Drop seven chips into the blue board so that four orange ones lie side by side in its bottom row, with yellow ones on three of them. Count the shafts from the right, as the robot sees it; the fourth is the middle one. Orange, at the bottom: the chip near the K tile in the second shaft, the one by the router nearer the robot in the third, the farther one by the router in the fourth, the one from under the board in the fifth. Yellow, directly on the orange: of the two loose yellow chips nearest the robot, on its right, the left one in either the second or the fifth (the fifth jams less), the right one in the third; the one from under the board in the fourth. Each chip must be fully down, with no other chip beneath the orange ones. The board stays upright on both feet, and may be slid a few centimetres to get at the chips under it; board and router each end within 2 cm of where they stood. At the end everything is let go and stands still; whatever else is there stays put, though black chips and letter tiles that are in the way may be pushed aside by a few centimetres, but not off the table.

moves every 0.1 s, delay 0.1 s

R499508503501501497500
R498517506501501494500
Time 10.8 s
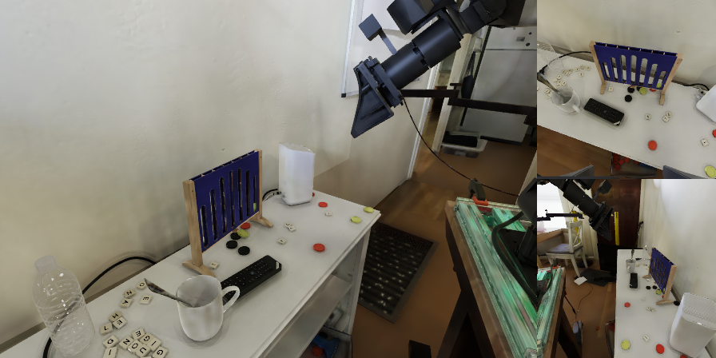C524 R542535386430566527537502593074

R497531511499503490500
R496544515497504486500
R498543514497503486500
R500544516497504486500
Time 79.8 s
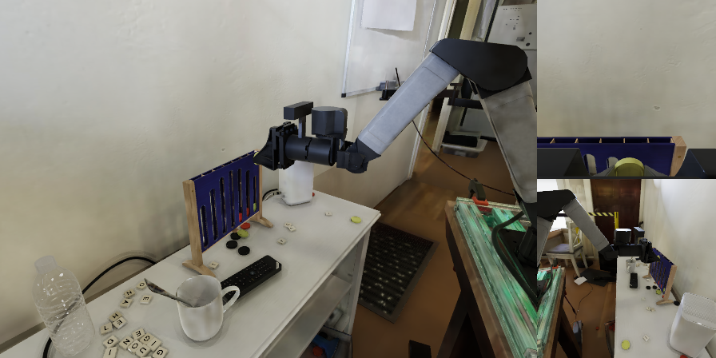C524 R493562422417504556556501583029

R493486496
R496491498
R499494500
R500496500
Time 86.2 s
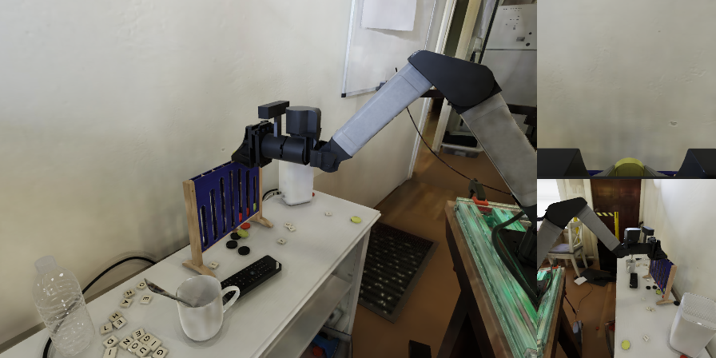C524 R479562425417502555555500583029

hold
R500500500
R499500501
R498500501
R498500502
R498499502
R498497502
R498497502
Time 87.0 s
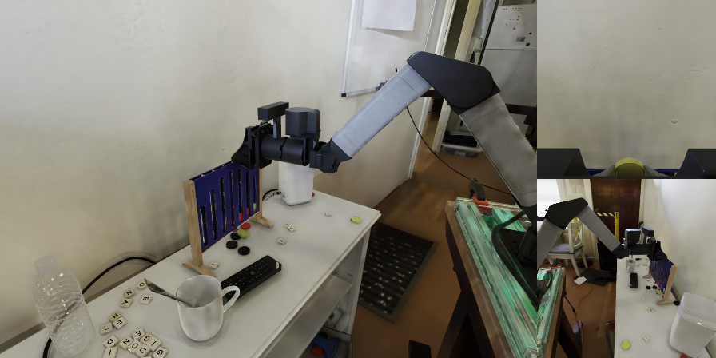C524 R479563425417502555555500584029

R498497502
R498497502
R499497501
R500498501
R500498501
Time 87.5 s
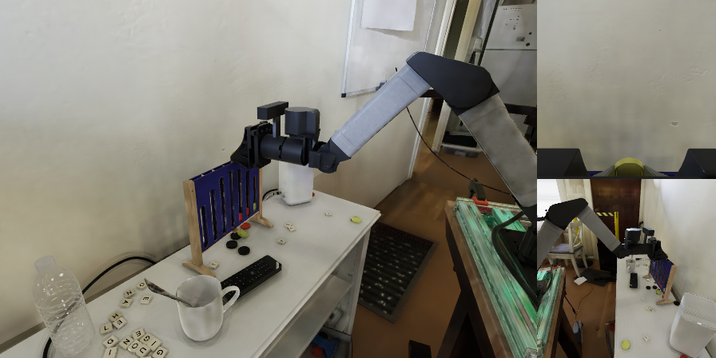C524 R479562425417502555555500584029

hold
hold
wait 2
R500499500500500500517
R500499500500500500517
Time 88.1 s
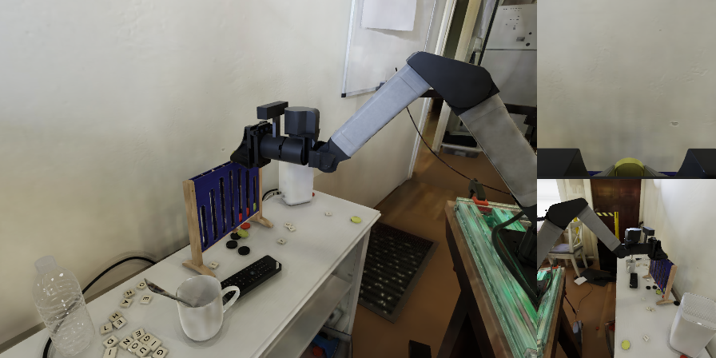C524 R479562425417502555555500584031

R500499500500500500512
hold
hold
hold
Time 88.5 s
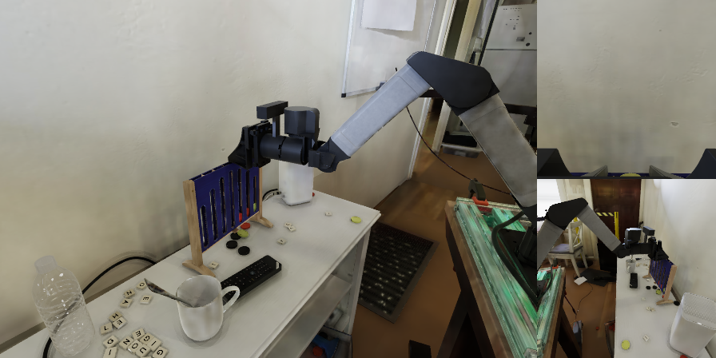C524 R478562425417502555555500584045

hold
R501496500
R500493500
R500487500
R500481500
R501475499
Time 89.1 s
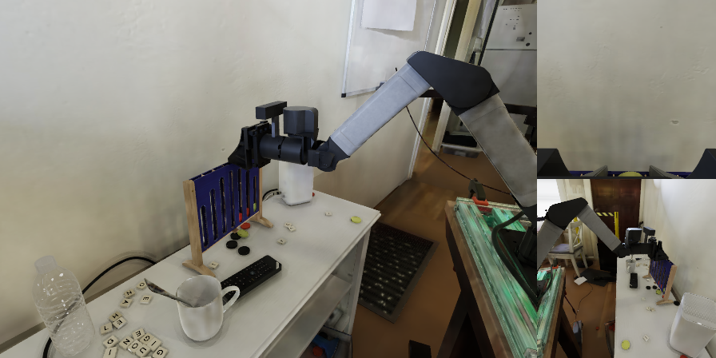C524 R478563425417504555555500583045

R502470499
R505465498501500503500
R507460496502500504500
R512459492502500505500
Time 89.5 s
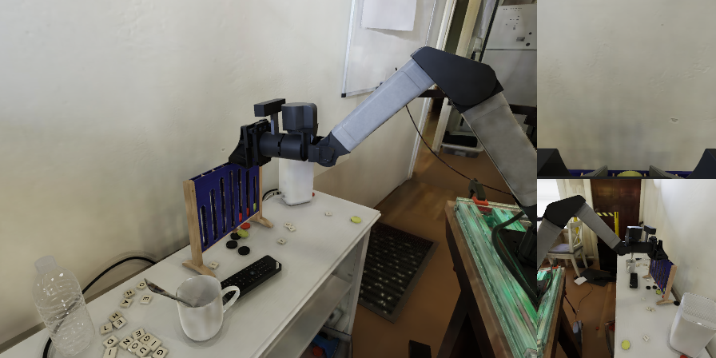C524 R479561425417507555555499583045

R517463489502500505500
R528478484
R534492480
R540502481500500499500
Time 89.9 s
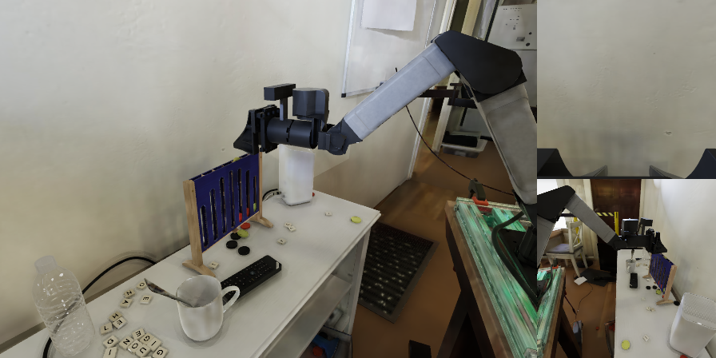C524 R484553423417503555555500583045

R543504483
R540501486500499500500
R540503493500499500500
R540506496499498500500
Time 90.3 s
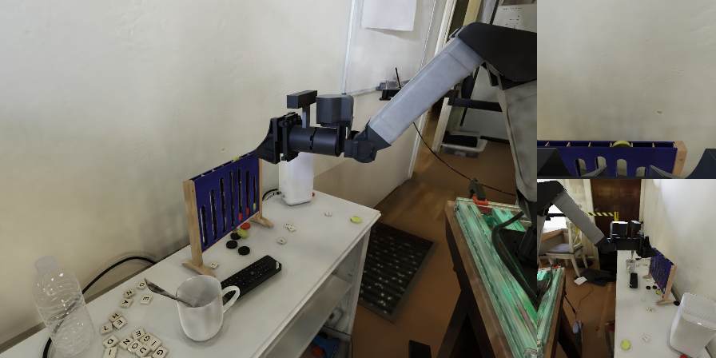C524 R496556417417506555555500583045

R543510501499498499500
R543513506499498498494
R541513506499497498494
R540513506499496499500
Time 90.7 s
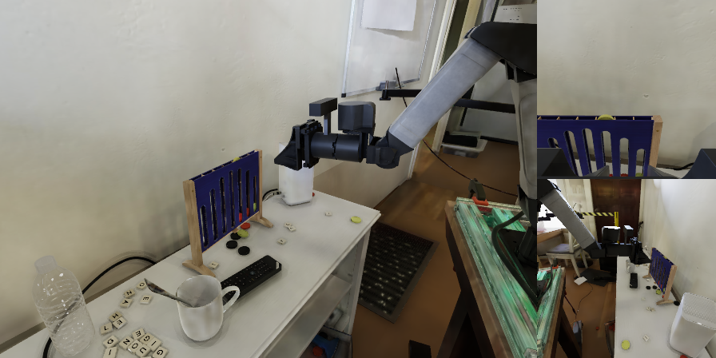C524 R509562419417509556556500583039

R539514507499495499500
R538516507499495498500
R537517506499495497500
R535516506499494497495
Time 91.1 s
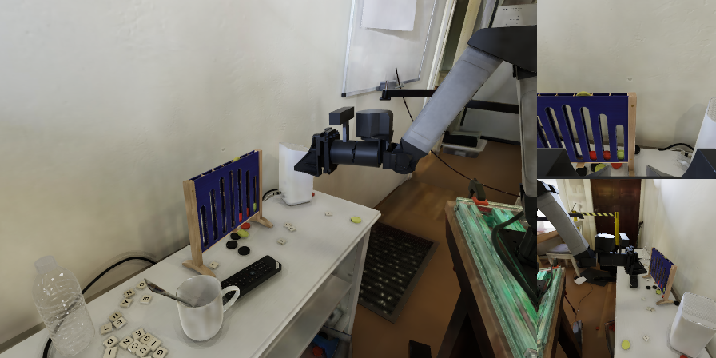C524 R520568423418513555556501583039

R535515508500494498495
R534516509501494498500
R533521510500493496500
R531529511499493494500
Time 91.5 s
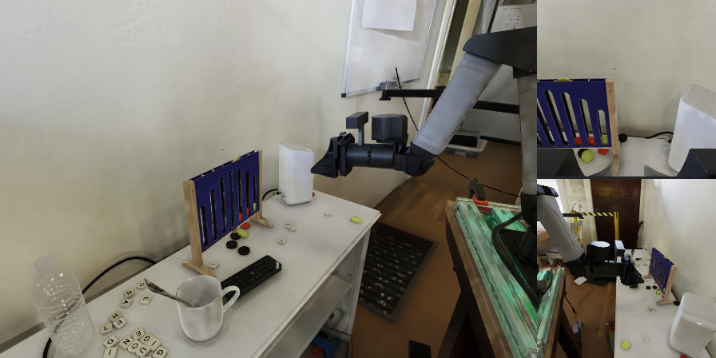C524 R533573430417515555555502583034

R531533511498493494500
R528534513498493494494
R525532515498493494494
R521529519499493495500
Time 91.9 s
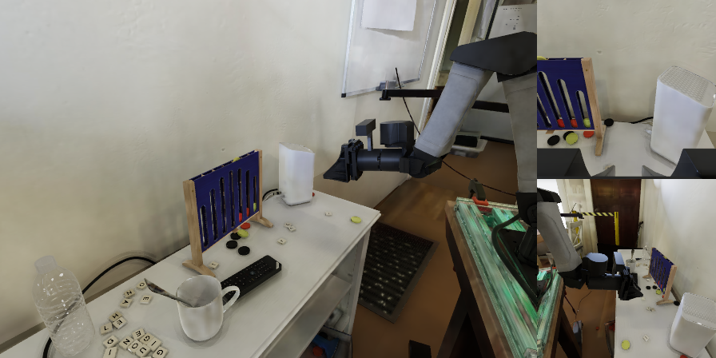C524 R543582438418521553554502584027

R514522526500493496500
R510520529500493496500
R508519530501493496500
R504518532501493497500
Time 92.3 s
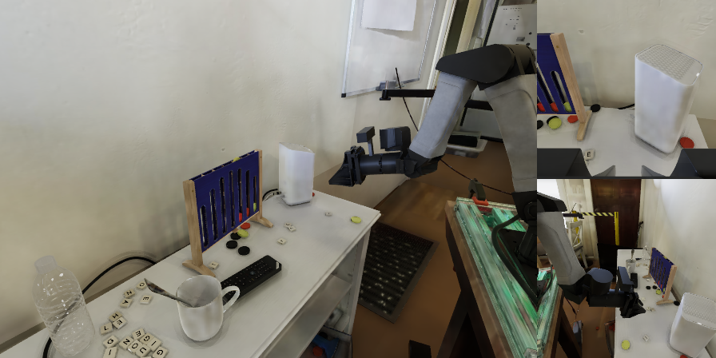C524 R548590447418526550553503585028

R501518533501494497500
R499517534501494497500
R498516534501495497494
R497515536501496498494
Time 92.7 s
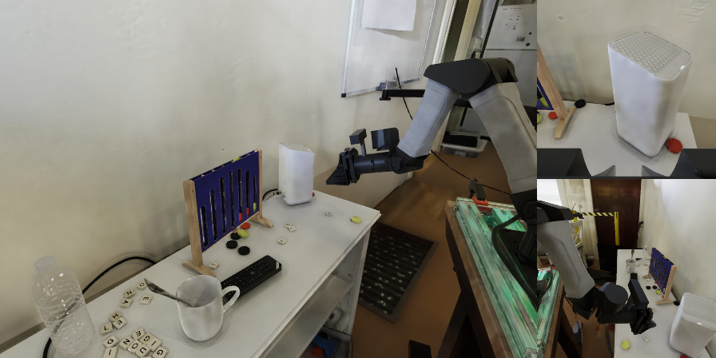C524 R549596459417529547550503586028

R496515536502496498500
R495518536501496498500
R495521535501496497500
R496522534501497497500
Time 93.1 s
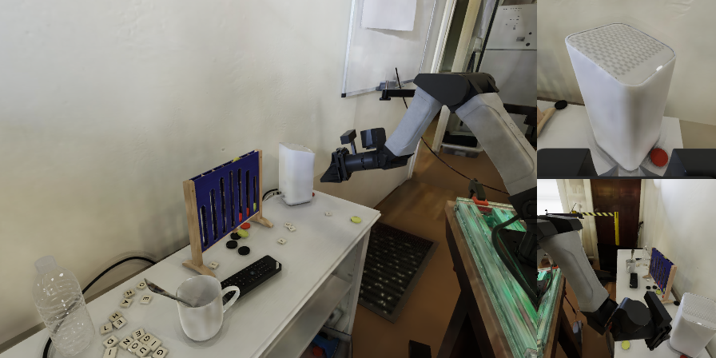C524 R546601474417532545548502587021

R496523531501497498500
R496523527501497498500
R497521521501497498500
R498521515501497499500
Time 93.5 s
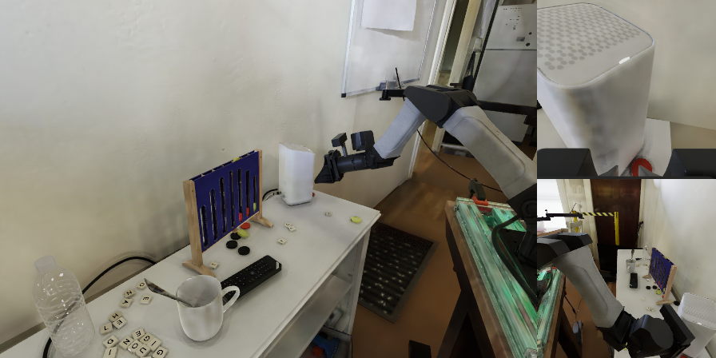C524 R543608485417534544547502588021

R498519511
R499518508
R501517505
R502515503
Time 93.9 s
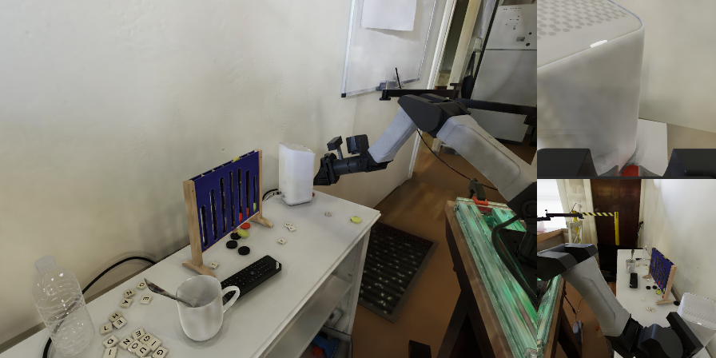C524 R542612490417534544547501588021

R502514502
R501515501
R501515500
R501515499
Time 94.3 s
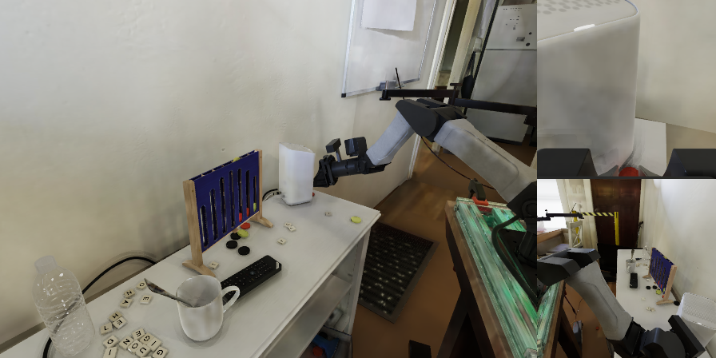C524 R541614491417534544547501588021

R501514499
R501512499
R502510498
R502509497
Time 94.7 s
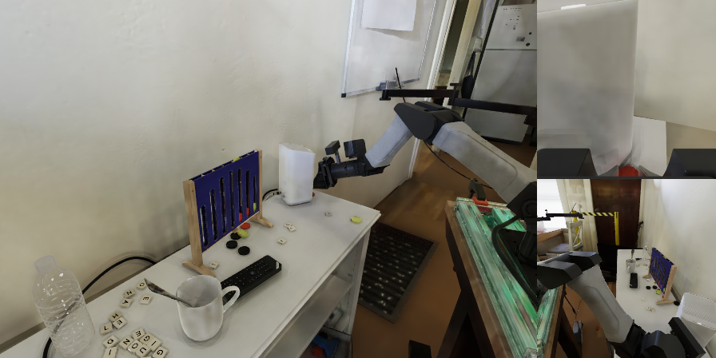C524 R541616492417534544547501588021

R502508497
R502508497
R502508497
R502507497
R502505498
R501502500
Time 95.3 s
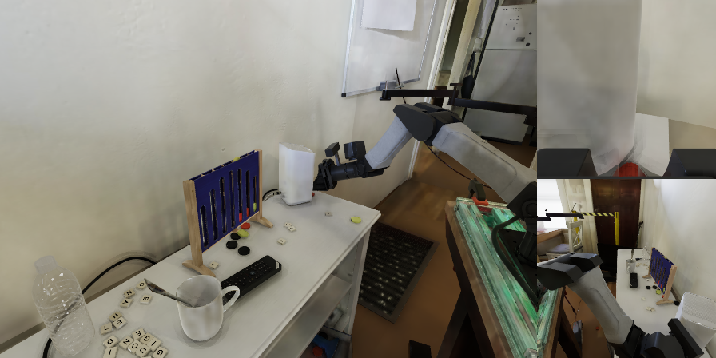C524 R541618491416534542546501589021

hold
hold
hold
hold
hold
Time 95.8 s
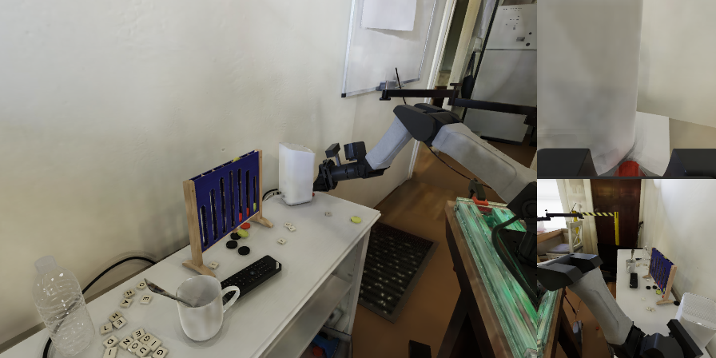C524 R541618491416534542545501589021

hold
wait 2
R498500501499500499479
R496499502499500499479
R494499504500500500494
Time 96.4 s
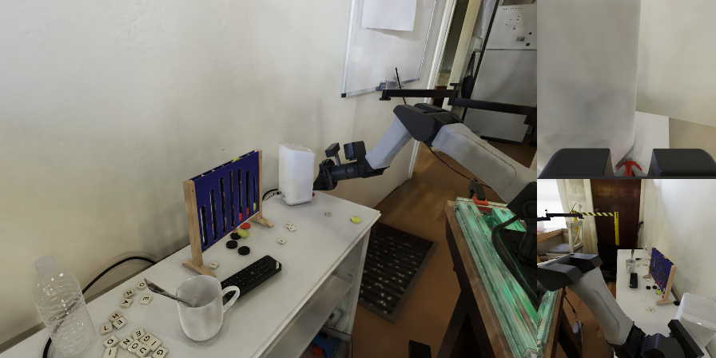C524 R541618491416535542545501589007

R493500504
R494505502
R495510499
R496512497
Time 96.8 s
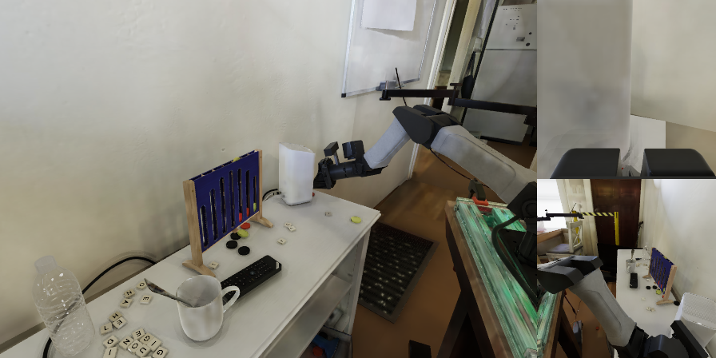C524 R540618494416534542545501589000

R497512497
R497507498
R496504499
R496504499
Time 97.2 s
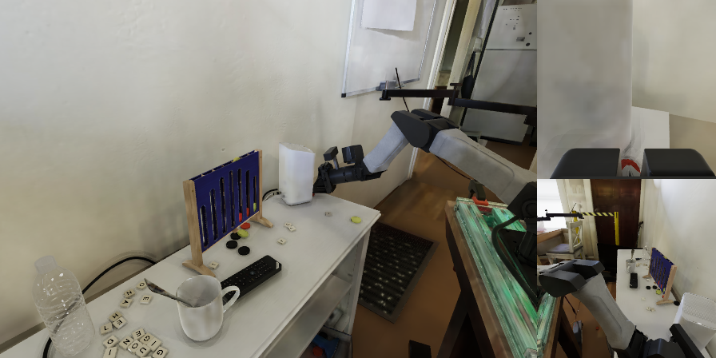C524 R540622493416536541545502589000

R496504499
R497506498
R498507497
R498507496
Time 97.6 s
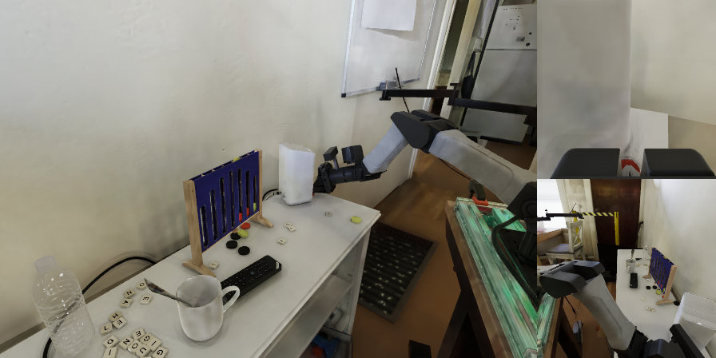C524 R540622493416535542545501589000

R498507496
R498506496
R498507496
R498507496
R498506496
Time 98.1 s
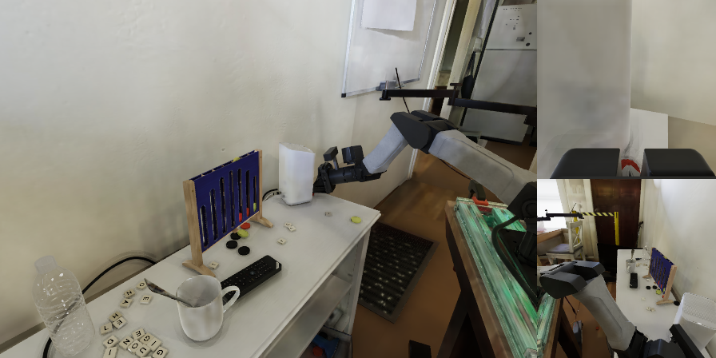C524 R540622494416534542545501589000

R499506496
R500507496
R500506497
R501506497
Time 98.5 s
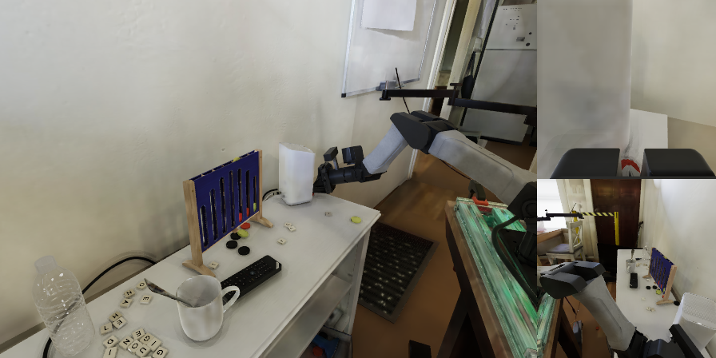C524 R540622494416534542545500589000

R502506497
R501506497
R502506497
R502506497
R501506497
R501505497
R501505497
R501505497
R501505497
R501505497
R501505497
R501505497
R501505497
R506506496498501498500
R510508494498502496500
R519507489496503493500
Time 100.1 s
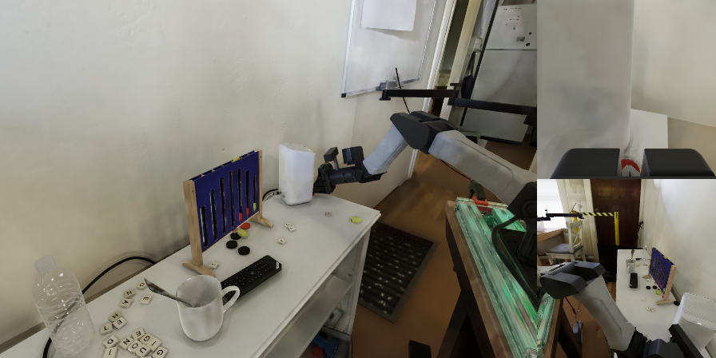C524 R540622493416533543545500589000

R527508485494503490500
R533507482493503487500
R538506480492503484500
R542506480492504483500
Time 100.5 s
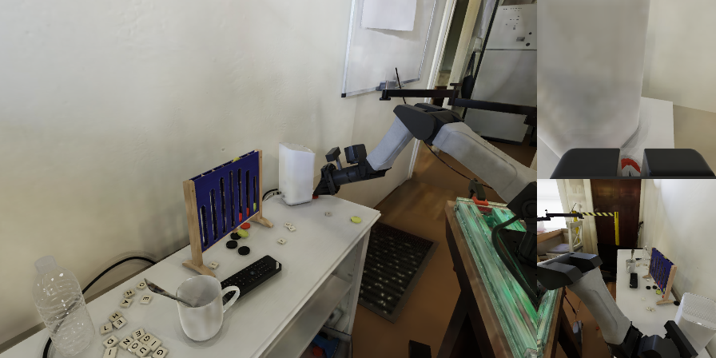C524 R544622487419542540545502589000

R544507481493505482500
R544507481494506481500
R545507481494506480500
R546507482494506480500
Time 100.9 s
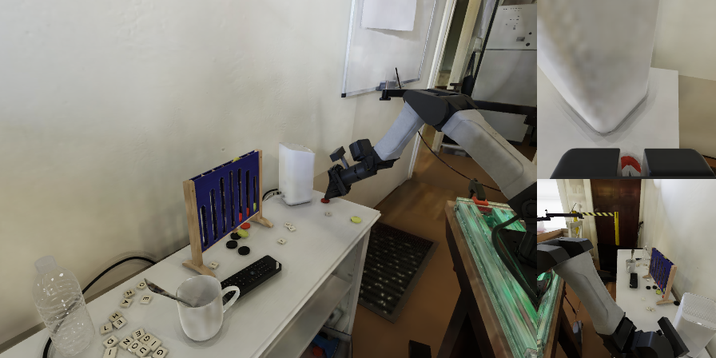C524 R553622479426558536546504589000

R547507482494506480500
R548506482494506480500
R549507481494506479500
R550507481494506479500
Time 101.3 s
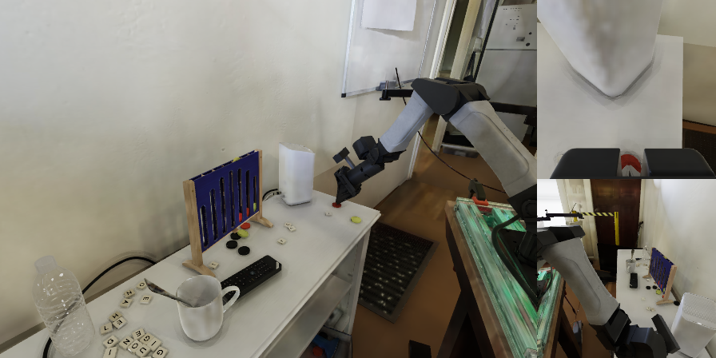C524 R562623470437571531548505587000

R551507481494505478500
R549507482493505478500
R547507484493505478500
R541507488493505478500
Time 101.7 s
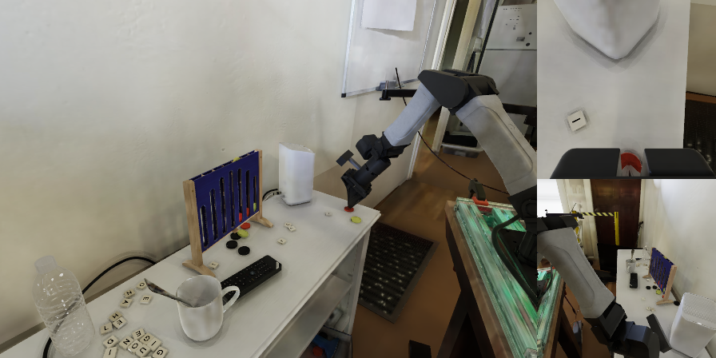C524 R570623464448581525550505586000

R537506491493505478500
R529500500497504483500
R520495508502503489500
R511486515505502495500
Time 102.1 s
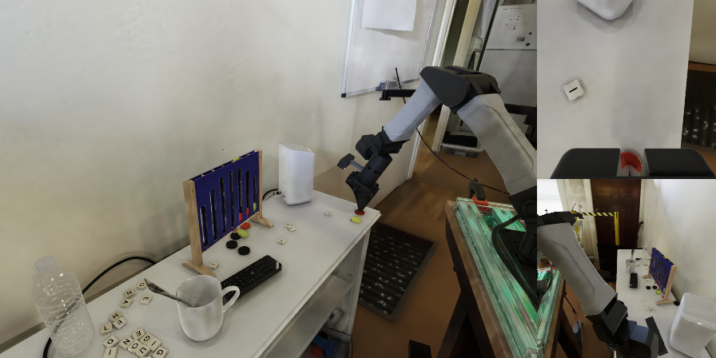C524 R578623459463591518554506584000

R507477520506501498500
R505467524507501500500
R502458530509501503500
R498451535511501505500
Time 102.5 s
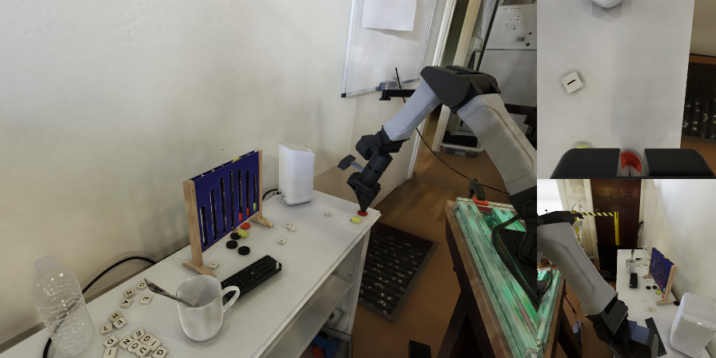C524 R580623457466593516555506583000

R494445540514501507500
R491447539513500504514
R490448536512499501508
R489452534510499498513
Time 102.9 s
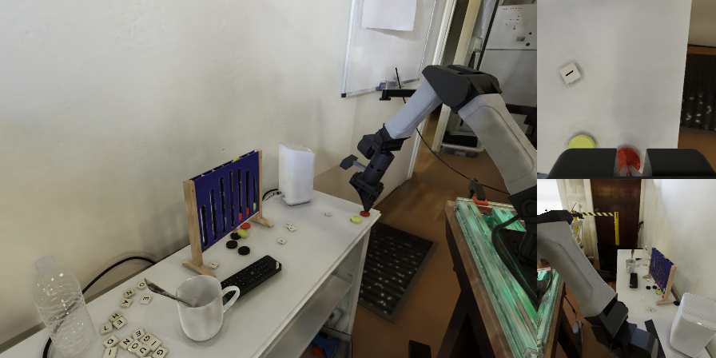C524 R582622456468594512556509582001

R490458531508499495500
R488465527506498491518
R487474522503498489509
R489479521505499493505
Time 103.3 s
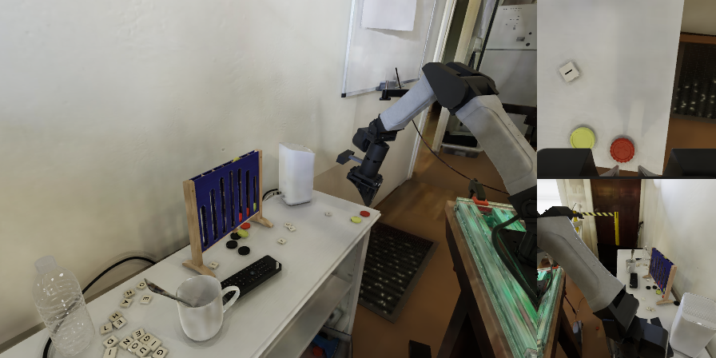C524 R583617457477597508557507582020

R490480521506500494509
R492477520505500494512
R490477522505500494505
R488478521505499494505
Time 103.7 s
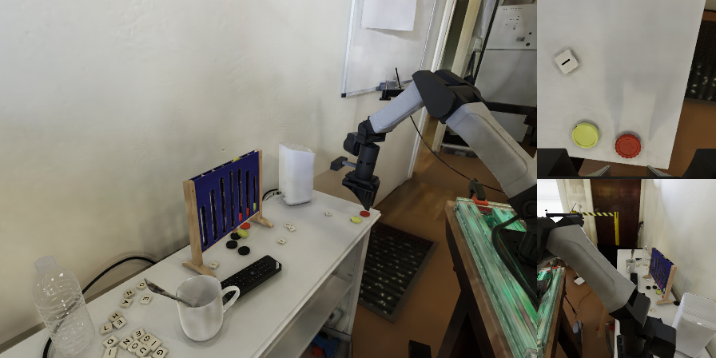C524 R583618455492600498556506583037

R488479520505500494507
R488479521506500497505
R488479523508500499500
R487477524509500502500
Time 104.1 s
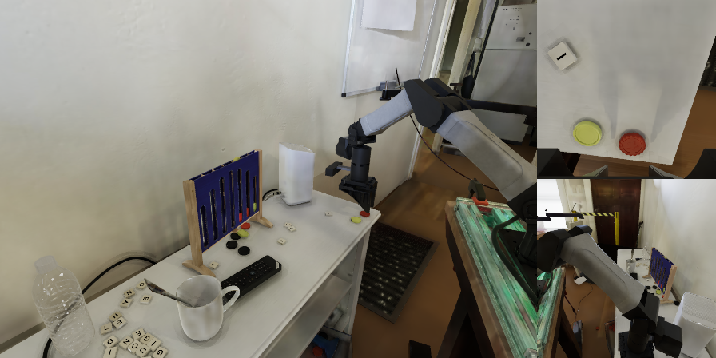C524 R583619453502600492556505583044

R487477524509500504500
R487477523509500505500
R487477522509500505500
R489480518507500504500
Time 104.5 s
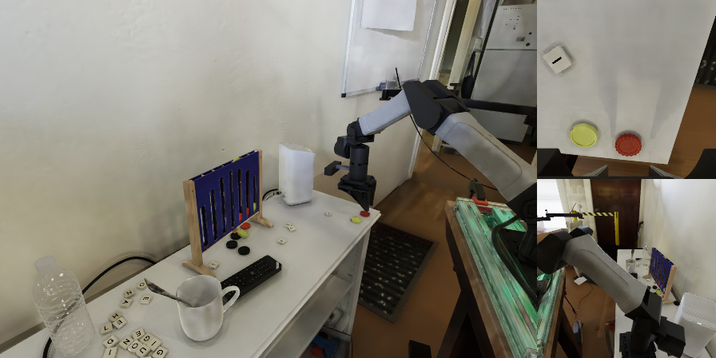C524 R583618455503600494556503583044

R491483513506500503500
R493485509504500503500
R496488505503500502500
R497489505503500502500
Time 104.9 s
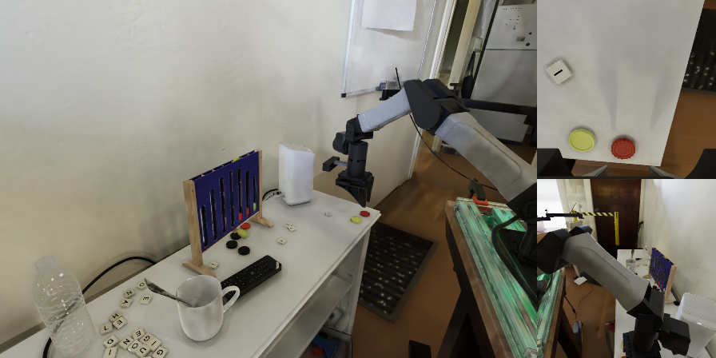C524 R581616458502600497556501583044

R497490504
R499493502
hold
R500503498
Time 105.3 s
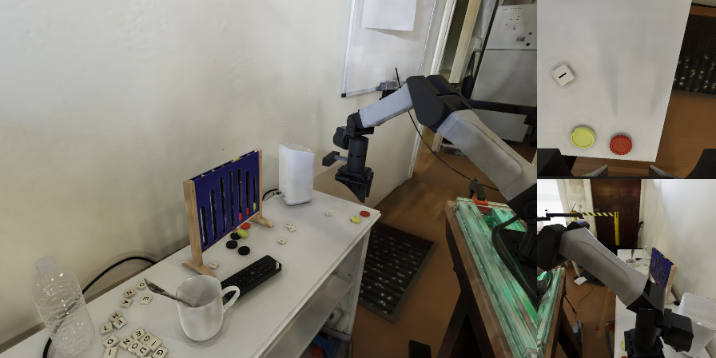C524 R581613459500600500556499583044

R501503498
R501503498
R501503498
R501503498
R501503498
R501503498
R501503498
R501503498
R501503499
R501502499
R500502499
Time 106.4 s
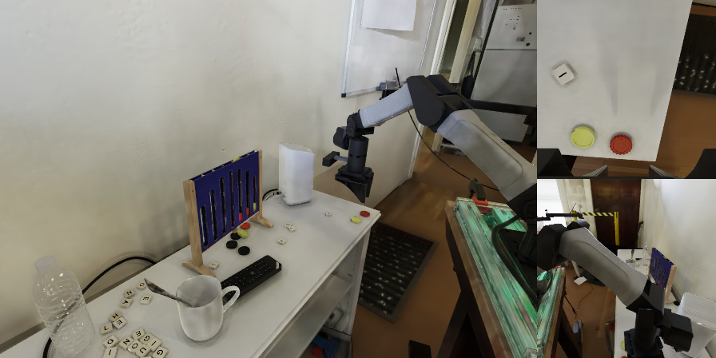C524 R581613459501600500556500583044

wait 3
R500503497499500500513
R500504494499500500513
R499505492
R498504491
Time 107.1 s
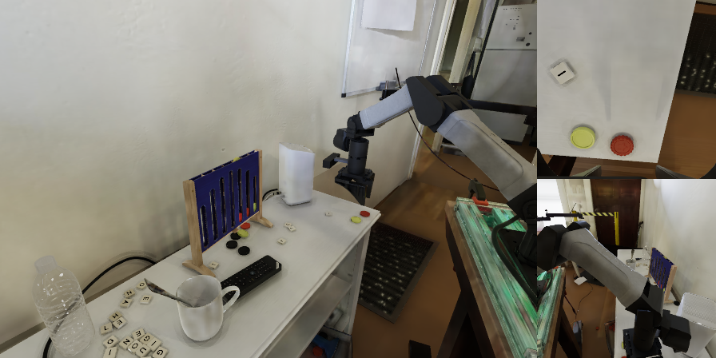C524 R581614458501600500556500583059

R496503494
R496502497
R497503501
R497505503
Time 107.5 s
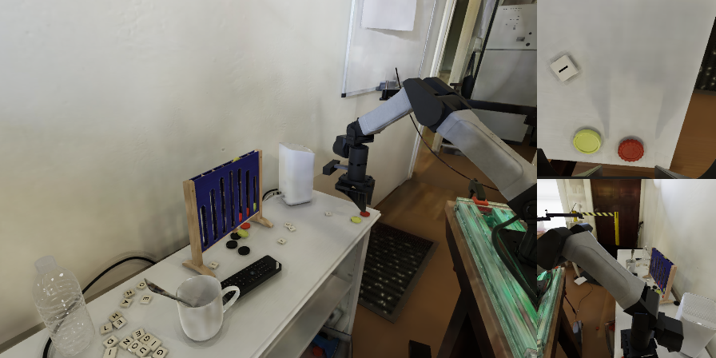C524 R581619455502600498556501583056

R498508503
R499511501
R500511499
R501514497
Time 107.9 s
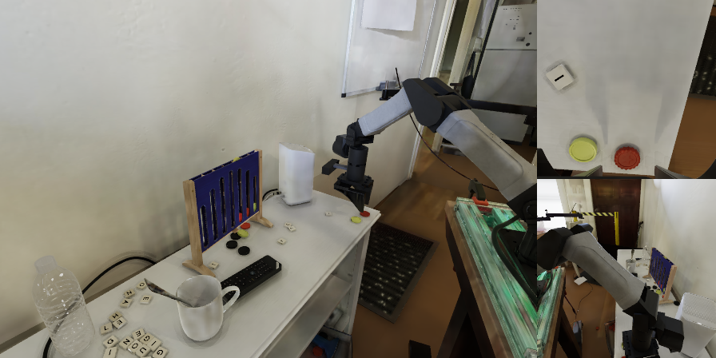C524 R580619457500600501556499583056

R502516496
R502517495
R503519494497500498500
R504521492497500498500
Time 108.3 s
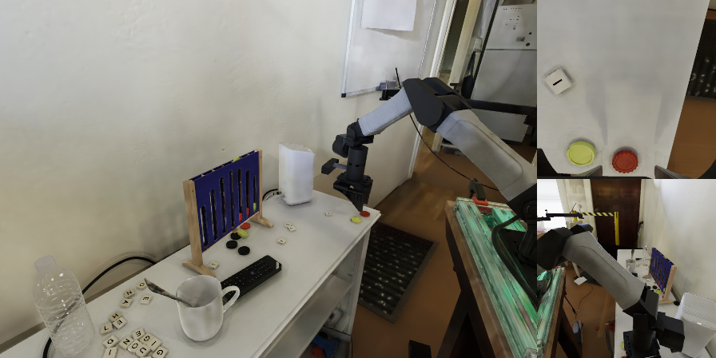C524 R580620458499600503556498583056

R504522492496500498500
R504521491496500498500
R503519492496500498500
R503516493497500498500
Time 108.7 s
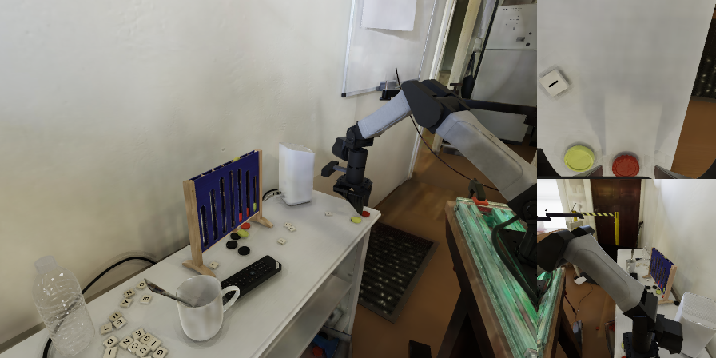C524 R580622458499600502556498583056

R503515494497500499500
R502514494497500499500
R503514493496500498500
R503514493496500498500
